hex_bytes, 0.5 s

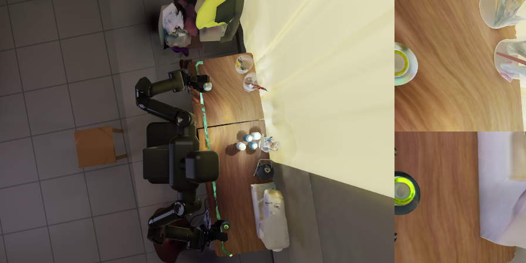R 189 1893 -619, 67 74 6, 9 1 -100, 79. L 63 1893 372, 62 78 0, 0 -1 -100, 80. Camera 1994, 0 100 2, 100 0 0

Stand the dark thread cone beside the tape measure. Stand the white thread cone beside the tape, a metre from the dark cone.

8BC7FA4FC8008008004048A97FC4ED8017F880440E
